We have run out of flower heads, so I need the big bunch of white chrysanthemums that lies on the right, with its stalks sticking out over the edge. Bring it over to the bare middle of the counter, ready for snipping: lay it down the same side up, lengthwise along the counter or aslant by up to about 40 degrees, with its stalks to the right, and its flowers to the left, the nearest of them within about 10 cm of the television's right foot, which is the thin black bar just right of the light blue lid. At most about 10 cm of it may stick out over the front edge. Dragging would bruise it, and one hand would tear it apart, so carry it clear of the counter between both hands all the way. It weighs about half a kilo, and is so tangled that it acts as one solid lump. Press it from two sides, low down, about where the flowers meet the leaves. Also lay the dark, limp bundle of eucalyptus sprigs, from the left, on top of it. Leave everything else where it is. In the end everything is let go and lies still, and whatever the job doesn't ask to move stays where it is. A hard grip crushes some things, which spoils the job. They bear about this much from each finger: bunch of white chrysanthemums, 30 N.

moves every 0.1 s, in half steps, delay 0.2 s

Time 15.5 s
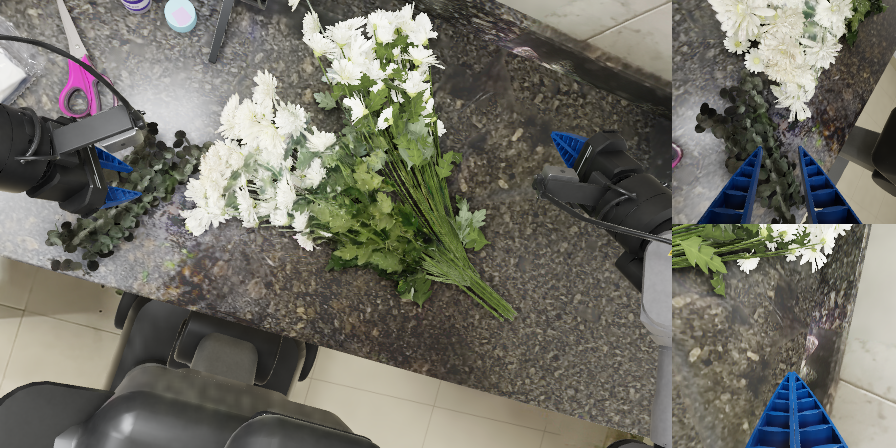C602 R622677278487577562496437578000e614617170 L463684256555583490543462418035e390611213

L470510505487472505500e508476486
L475510503489478504500
L489506500494490502500
L494504500
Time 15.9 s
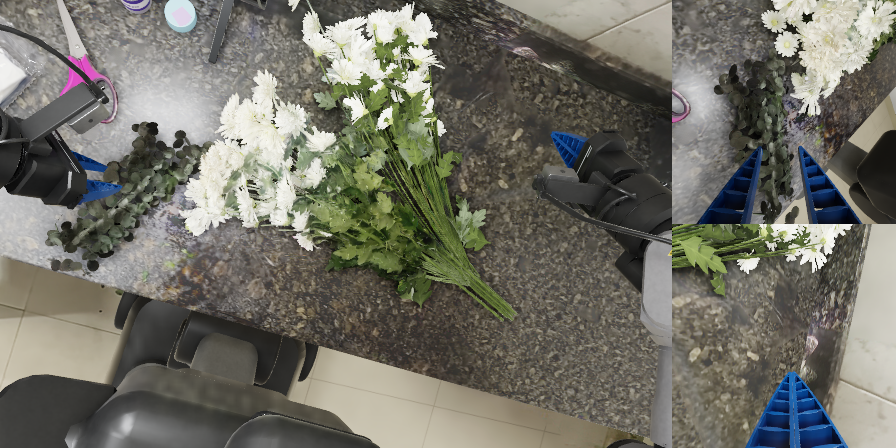C602 R622677278487577562496437578000e614617170 L457686257554584492560455433035e390607210

hold
hold
hold
L504506499509502501540
L508514497518504502540
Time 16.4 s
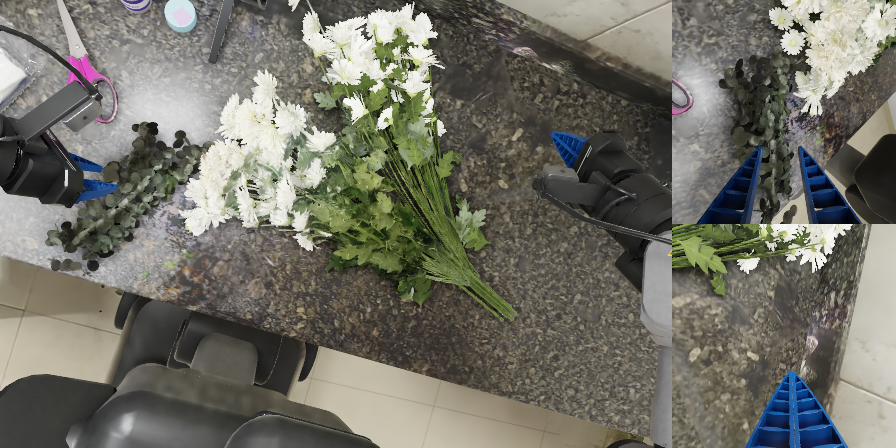C602 R622677278487577562496437578000e614617170 L456687257554584492561455434035e391606208

L511524490525506506540
L515528488534508507533
L519532487536510506521
L518534485534510507508
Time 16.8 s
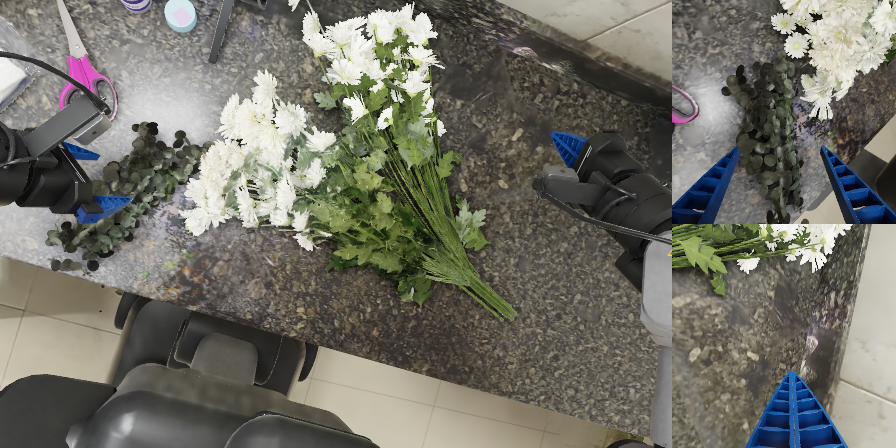C602 R622677278487577562496437578000e614617170 L458691257551586507559471425093e392603205

L517548488531510510500
L515562488528508511500
L513564489514506510500
L503558490503504509500
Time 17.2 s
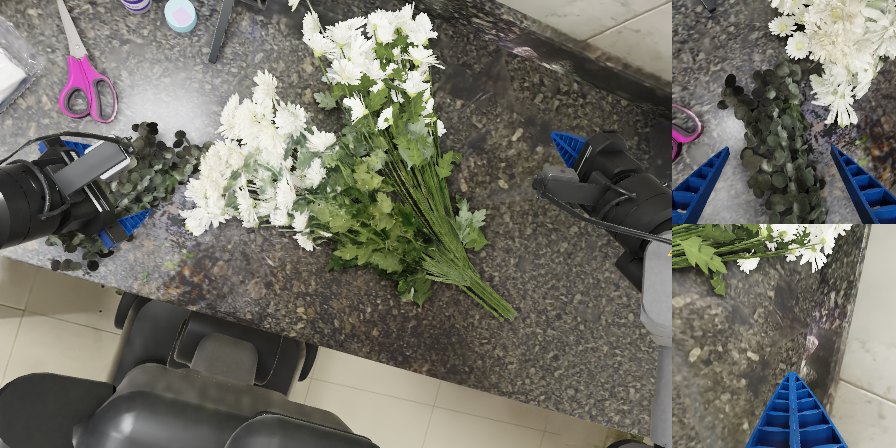C602 R622677278487577562496437578000e614617170 L462700257546585526556495417100e396597204

L502538493500504506500e586448567
L504530488499504504500e657422586
L498538488496502508500
L491532488495500508500
